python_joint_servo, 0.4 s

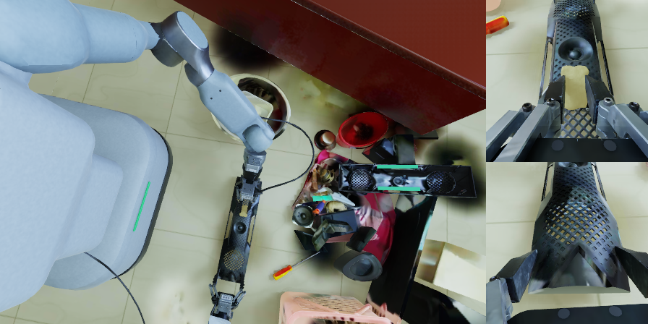R joints -41 58 -16 41 9 36 -63, 363 -165 51, -2 80 -59, 100 5 3, 84. L joints 42 -53 29 -63 -16 -18 47, 360 57 88, 3 -82 -57, -100 -4 0, 20. Camera 357 65 1002, -5 19 -98, 97 23 0
right.servo_j([-0.717, 1.006, -0.288, 0.720, 0.155, 0.628, -1.103])
right.gripper.move(0.084)
left.servo_j([0.726, -0.919, 0.506, -1.098, -0.273, -0.306, 0.825])
left.gripper.move(0.020)

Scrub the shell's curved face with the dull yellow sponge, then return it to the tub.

right.servo_j([-0.727, 1.002, -0.298, 0.708, 0.140, 0.616, -1.099])
right.gripper.move(0.082)
left.servo_j([0.734, -0.989, 0.501, -1.125, -0.229, -0.238, 0.789])
left.gripper.move(0.004)
